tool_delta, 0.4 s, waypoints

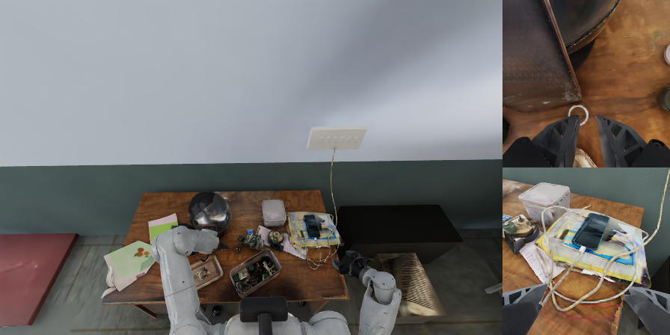R 435 1121 433, -32 60 74, 92 0 39, 79. L -194 1256 543, 6 95 30, 98 0 -21, 16. Camera 1301, 0 74 68, 100 0 0

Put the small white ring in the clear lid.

L489500531500500500499
